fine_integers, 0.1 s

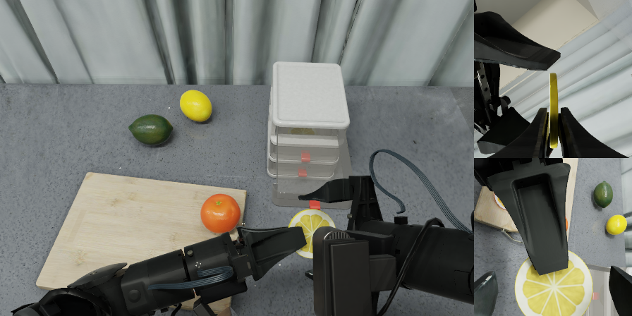R 221 -79 237, 49 57 -66, 77 7 63, 78. L 221 -55 227, 31 -94 10, 59 11 -80, 5. Camera 2 4 653, 62 2 -78, 3 -100 0
22121,-7888,23708,16790,22606,12655,7810,22114,-5497,22664,2750,17239,-17142,491

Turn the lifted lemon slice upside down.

22123,-7898,23703,16784,22619,12629,8006,22067,-5364,22523,2741,17276,-17119,70
